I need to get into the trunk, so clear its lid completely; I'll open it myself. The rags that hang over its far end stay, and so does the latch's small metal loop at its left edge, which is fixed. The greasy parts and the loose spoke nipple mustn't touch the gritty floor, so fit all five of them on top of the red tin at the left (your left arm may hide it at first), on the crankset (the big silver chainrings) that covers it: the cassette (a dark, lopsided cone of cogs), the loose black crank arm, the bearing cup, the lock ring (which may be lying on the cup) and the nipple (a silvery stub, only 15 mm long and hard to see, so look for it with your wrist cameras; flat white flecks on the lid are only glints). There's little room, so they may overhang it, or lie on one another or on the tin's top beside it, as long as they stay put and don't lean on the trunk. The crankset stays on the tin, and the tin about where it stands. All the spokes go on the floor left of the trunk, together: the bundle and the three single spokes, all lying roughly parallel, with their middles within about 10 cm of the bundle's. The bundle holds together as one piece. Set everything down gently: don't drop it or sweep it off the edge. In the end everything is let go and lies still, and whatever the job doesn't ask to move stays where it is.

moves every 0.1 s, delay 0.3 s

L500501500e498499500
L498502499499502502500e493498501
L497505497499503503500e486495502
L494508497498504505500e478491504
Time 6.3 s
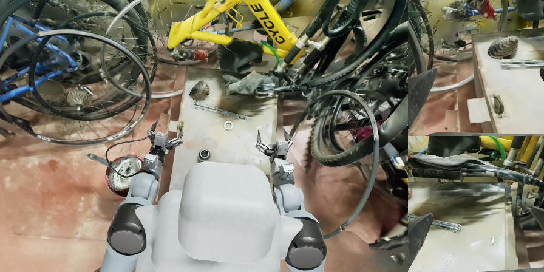C571 R570786359492525596600500508102e587762196 L469787365524527593597500474101e427761208

L492511495497506506500e471488506
L490512495497508508500e466484508
L488514494496509509500e461481511
L486514494496510510500e457476515
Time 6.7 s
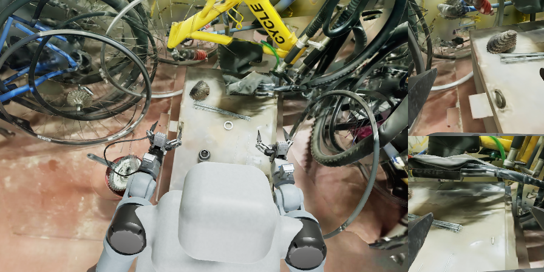C571 R570786359492525596600500508102e587762196 L468790364529531591595505468101e419758210

L485514494496511512500e454472519
L484513495495512513500e453468523
L484511496494513513500e453463528
L484508498495514513500e454459533
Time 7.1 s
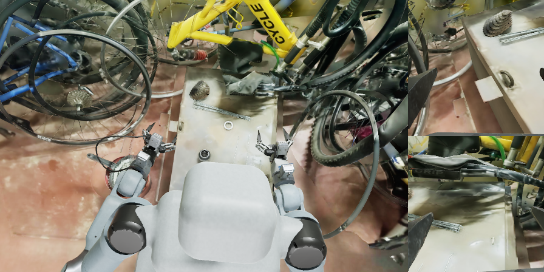C571 R570786359492525596600500508102e587762196 L463795362537540584587516454101e402749217

L485506499495515514500e457455538
L486505500494515515500e461451544
L489502502494516515500e466448549
L493500503494517514500e472446554
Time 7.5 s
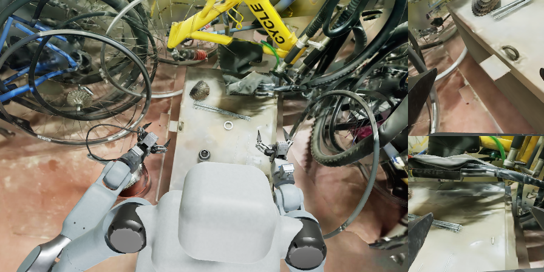C571 R570786359492525596600500508102e587762196 L458798360544553572572527436101e384733231

L497499504494517515500e479445558
L502498505494517515500e487445562
L508496504494518514500e495446564
L512495504495518514500e504447566
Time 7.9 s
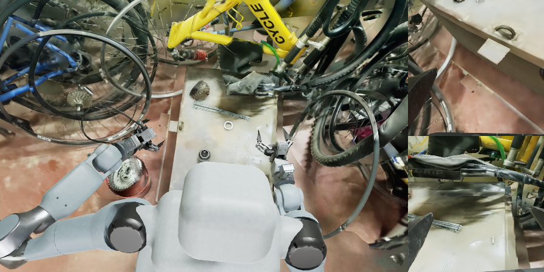C571 R570786359492525596600500508102e587762196 L456799361547569556548533419101e373712252

L520496503495518513500e512451567
L522498500494518513500e520453566
L527498499494518512500e528458565
L531499495494518511500e534462562
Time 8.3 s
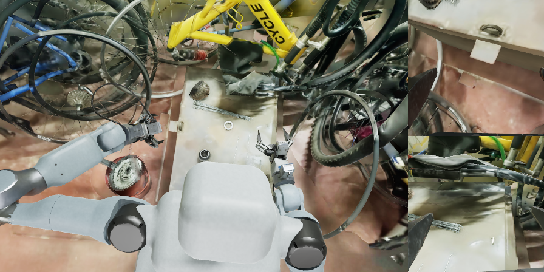C571 R570786359492525596600500508102e587762196 L461797362544581538519532407101e374691279

L534500491494518511500e540466558
L536502488494517510500e544472554
L537503485494517510500e547476549
L536505482494516509500e549481544
